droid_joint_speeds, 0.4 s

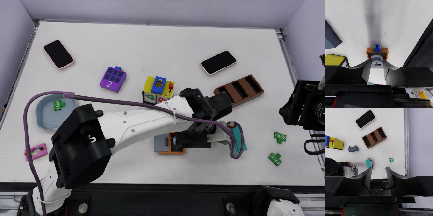R joints -9 51 68 -62 -3 -4, 216 -331 252, 71 -5 -70, -7 -100 0, 49. L joints -63 127 106 -62 4 27, 201 -74 51, 1 -14 -99, -100 0 -1, 39. Camera -2 8 698, 44 -3 -90, 0 -100 3

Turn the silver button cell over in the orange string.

[0.00, 0.00, 0.00, 0.00, 0.00, 0.00, 0.49, 0.00, -0.01, -0.11, 0.10, 0.00, 0.00, 1.00]
